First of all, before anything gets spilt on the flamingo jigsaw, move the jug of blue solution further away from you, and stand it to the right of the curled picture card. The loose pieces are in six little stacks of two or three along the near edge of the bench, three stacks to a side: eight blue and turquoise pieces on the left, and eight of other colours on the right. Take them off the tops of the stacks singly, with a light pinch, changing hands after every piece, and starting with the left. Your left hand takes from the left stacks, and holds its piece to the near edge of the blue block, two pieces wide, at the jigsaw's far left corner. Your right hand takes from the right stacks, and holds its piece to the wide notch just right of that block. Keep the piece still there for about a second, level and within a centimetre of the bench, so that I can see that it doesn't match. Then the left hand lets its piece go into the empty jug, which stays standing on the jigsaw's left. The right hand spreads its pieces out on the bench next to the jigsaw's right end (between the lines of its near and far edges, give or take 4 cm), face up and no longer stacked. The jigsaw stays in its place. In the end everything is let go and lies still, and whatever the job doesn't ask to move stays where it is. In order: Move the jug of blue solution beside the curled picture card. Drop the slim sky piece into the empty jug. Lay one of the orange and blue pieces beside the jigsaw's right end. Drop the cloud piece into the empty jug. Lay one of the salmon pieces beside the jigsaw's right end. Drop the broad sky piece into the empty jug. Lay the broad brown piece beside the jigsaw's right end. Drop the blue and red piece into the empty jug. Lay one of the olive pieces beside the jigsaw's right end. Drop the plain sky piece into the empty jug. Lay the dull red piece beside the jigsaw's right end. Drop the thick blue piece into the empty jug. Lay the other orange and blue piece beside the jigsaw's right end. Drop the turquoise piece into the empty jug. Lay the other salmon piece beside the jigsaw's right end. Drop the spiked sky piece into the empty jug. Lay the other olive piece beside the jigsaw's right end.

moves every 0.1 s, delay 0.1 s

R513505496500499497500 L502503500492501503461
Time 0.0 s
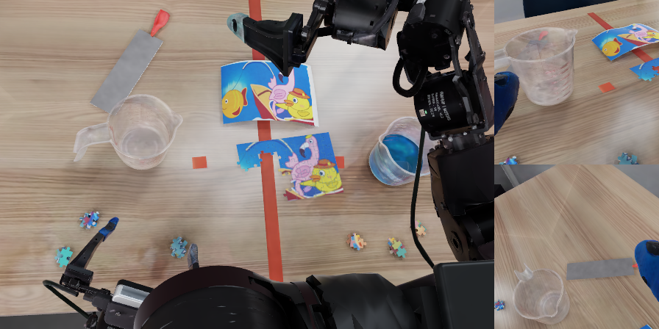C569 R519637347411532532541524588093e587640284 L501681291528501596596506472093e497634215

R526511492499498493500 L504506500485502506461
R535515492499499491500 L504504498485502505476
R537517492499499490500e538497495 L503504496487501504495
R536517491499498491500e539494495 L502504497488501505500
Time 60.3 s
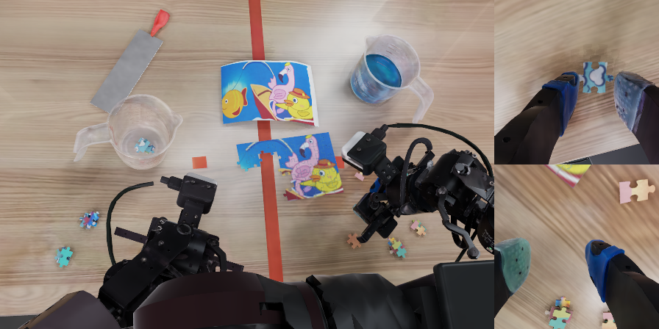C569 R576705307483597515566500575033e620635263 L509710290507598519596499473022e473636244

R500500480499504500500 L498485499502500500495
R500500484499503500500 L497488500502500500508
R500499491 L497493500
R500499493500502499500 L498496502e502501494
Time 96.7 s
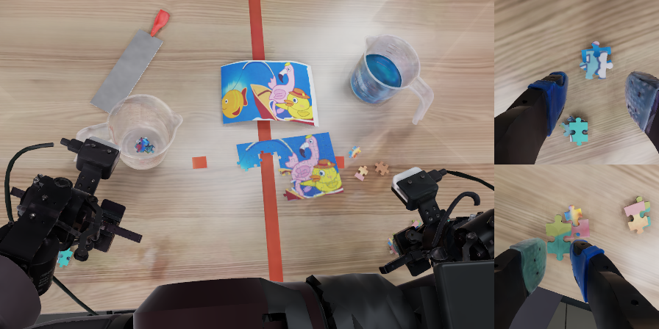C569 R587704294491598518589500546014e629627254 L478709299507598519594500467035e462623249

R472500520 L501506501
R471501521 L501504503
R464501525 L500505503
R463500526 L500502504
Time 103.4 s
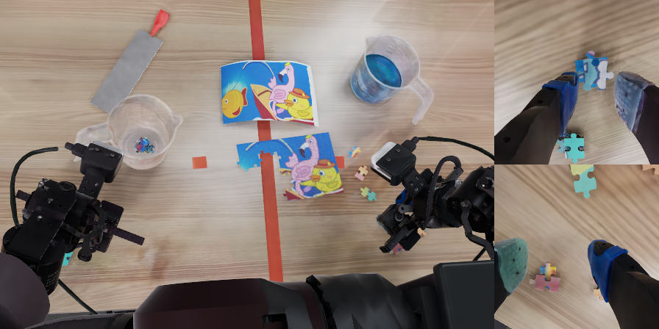C569 R586705304485597517573499569036e628626264 L479711300508598520594499466022e464626250

R511499482499508500500 L497493497
R506499490499505500500 L499496497
R505499492499504499500 L498494497499499500495
R504498493500504500500 L498493497499499500508
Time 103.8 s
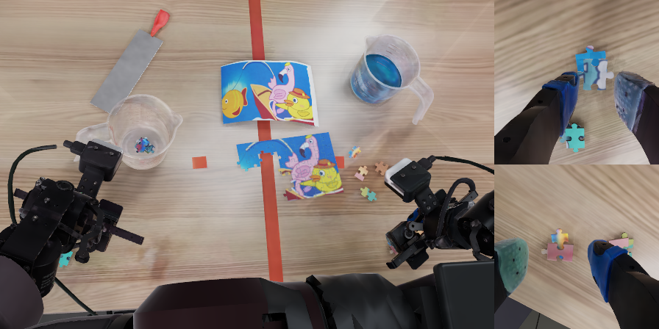C569 R589705298486598517578500562036e631624261 L479709300508598521594499466022e462624249

R505498492500504500500 L498492498
R505499492500504500500 L498492497
R504499493500504500500 L499493496
R504499493500504500500 L498493497
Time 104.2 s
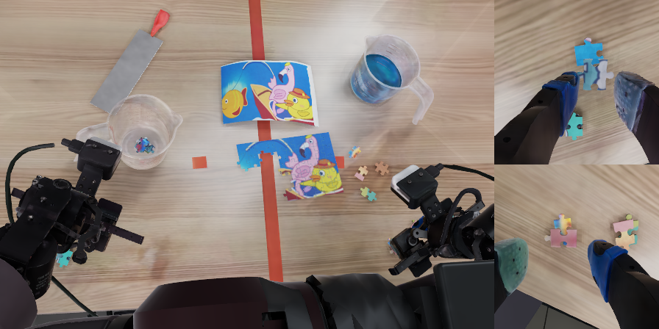C569 R590705295488598518582500558036e632622259 L479706299508598520594499467022e461621248

R504498495500504500500 L498494497
R503498497 L498496498
L499499498
hold
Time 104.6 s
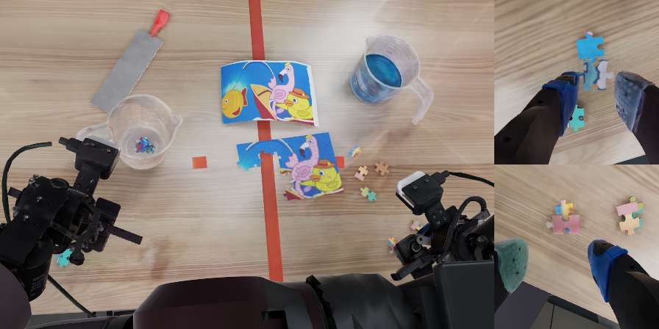C569 R591704293488598517584500555036e633621258 L478704299508598520594499467022e460620248

hold
hold
hold
hold
hold
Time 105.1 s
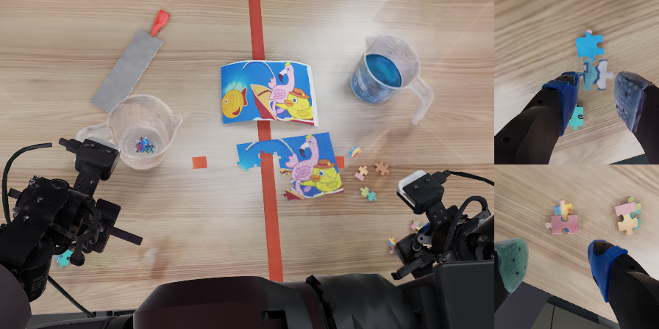C569 R591704293488598518584500554036e633621258 L478704298508598520594499467022e460620248

hold
R500508500 L509500504
R501515500 L519501508
R500517498 L532501513
R498515498 L538500517
R497511498 L530500515
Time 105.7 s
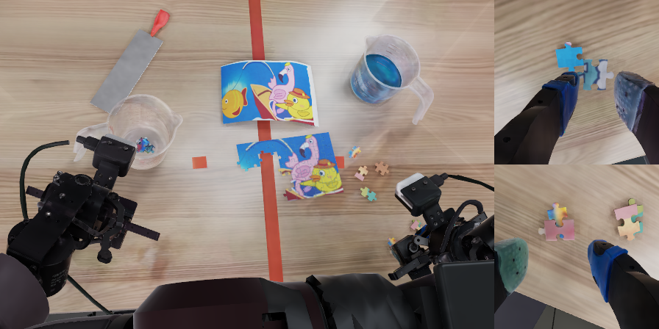C569 R592709293488598518585500553036e631623258 L484704300506598518595500469022e462624249

R498508499 L529500515
R498506500 L532501516
R499506500 L539500518
R498504500 L540500519
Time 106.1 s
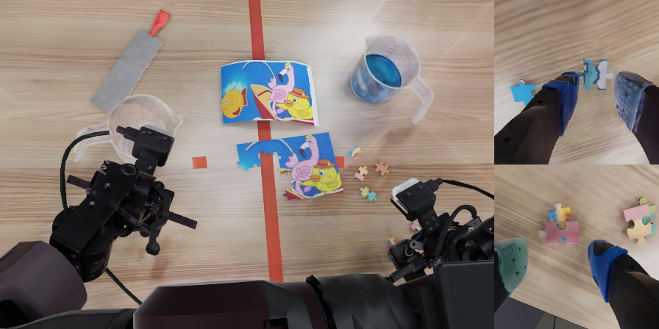C569 R592712293488598517585501553036e630625258 L496705304506598518595500468022e467630253

R498502500 L539500519
L539500519
L526499514
L526499514
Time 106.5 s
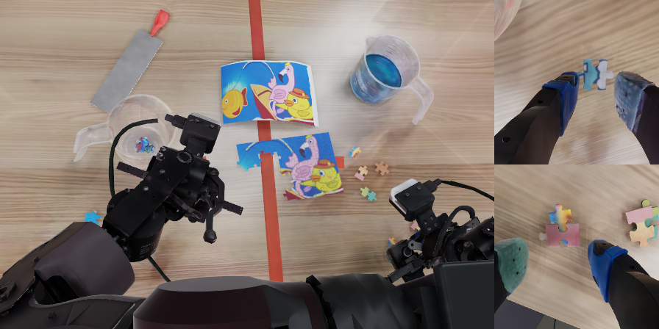C569 R592712293488598517585501553036e630626258 L509706309507598518595499468022e474637259

L530501515
L538500518
L527498514
L524499513
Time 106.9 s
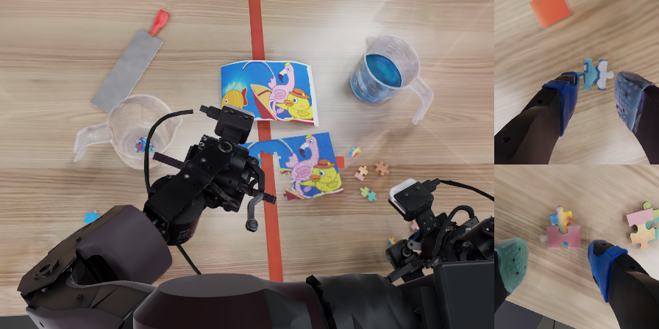C569 R591712293488598518585501553036e630626258 L522706313508598519595498468022e483641265

L524500513
L528499513
L519498511e518505507
L513502509e516504504
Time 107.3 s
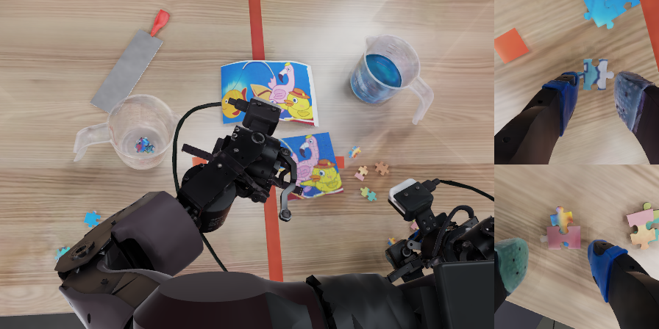C569 R591712293488598518585501553036e630626258 L530707317508598519595499467022e489643269

L512505507
L513506504
L511504505
L509502505
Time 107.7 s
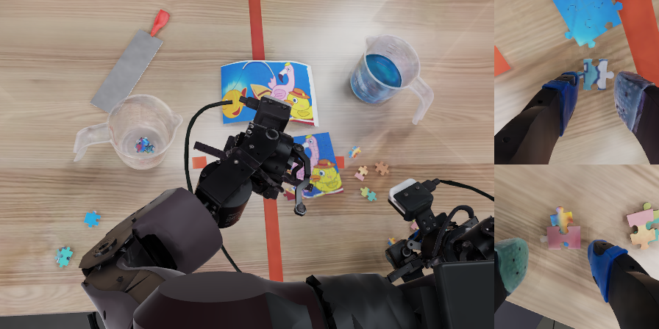C569 R591712293488598518585501553036e630626258 L533709318507598518595499468022e494644270

L507503506
L505504506
L504505504
L504504504
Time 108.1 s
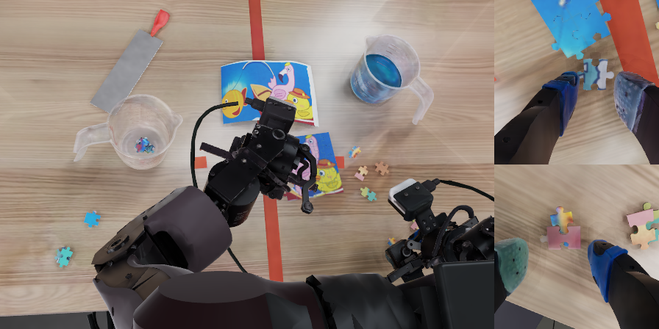C569 R591712293488598518584501553036e630626258 L535711319507598518595499468022e497644271

L503502504
L502500503
L501498504
L501498504
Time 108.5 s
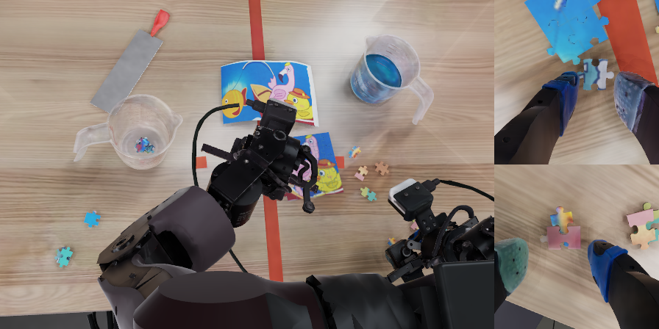C569 R591712293488598518584501553036e630626258 L536712319507598518595499468022e498645271

L501498504
L501498504
L501499503
hold
hold
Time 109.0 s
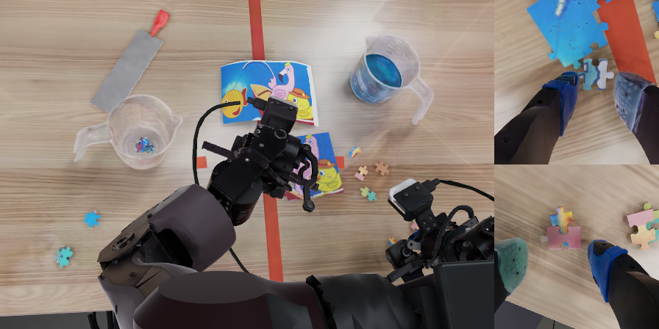C569 R591712293488598518584501553036e630626258 L536712320507598519595499468022e498644272

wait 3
L496489501
L492478502
L484472505
L475472505
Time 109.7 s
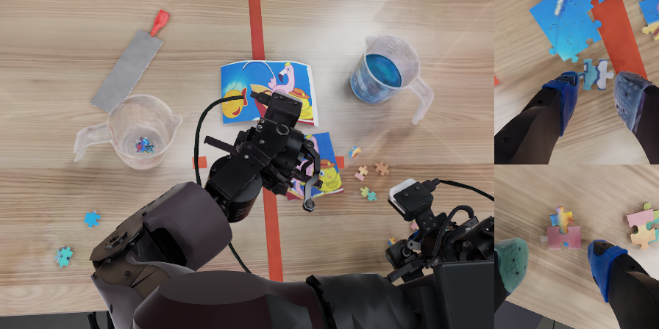C569 R591712293488598518584501553036e630626258 L536706320508598519594499466022e495644272

L477477505
L477477506
L475475505
L472472507
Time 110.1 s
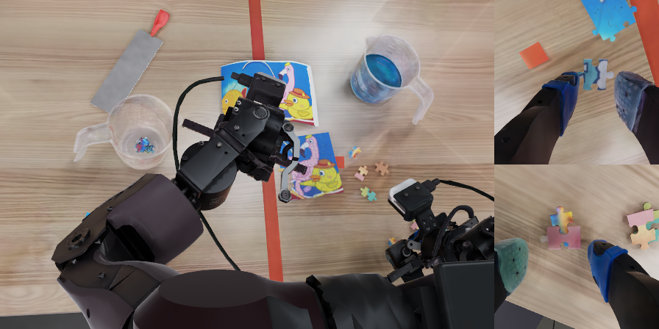C569 R591712293488598518584501553036e630626258 L529698321508598519594499466022e488641272

L469476507
L466479508
L465481507
R500500500500500500495 L463488507
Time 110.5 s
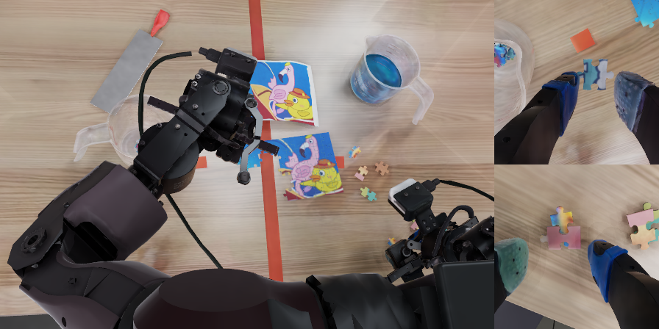C569 R591712293488598518584501553036e630626258 L516688324508598519594499466022e479636271

R500500500500500500495 L462494507e479484497
R500500500500500500495 L462498506e481484497
R501500500500500500495 L462506507
R500500500500500500495 L466515506
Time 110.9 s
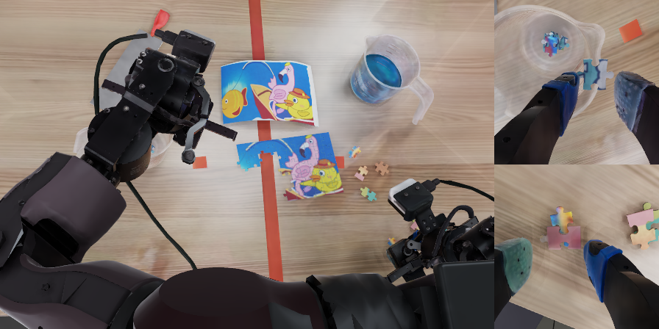C569 R591712293488598518584501553031e630626258 L504686327509598519594499466022e473631270

R500500500500500500495 L479520502
R500500500500500500495 L490522498
R500500500500500500495 L498514497499500500514
L501508495498500500509
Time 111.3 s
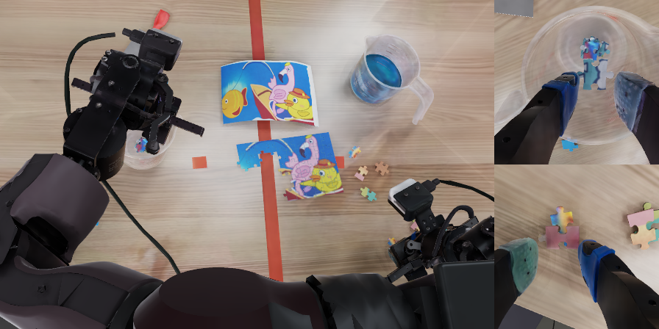C569 R591712293488598517584501554024e630626258 L495691330507598521594500467022e472631270

L501503497
L500502497
L500502497
L500502497
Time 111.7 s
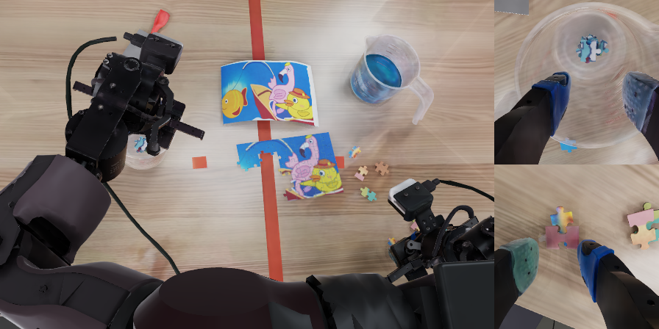C569 R591712293488598517584501554023e630626258 L495693329507598520594500467031e472631270

L500502498
L499489497
L498477496
L491478487502499499500
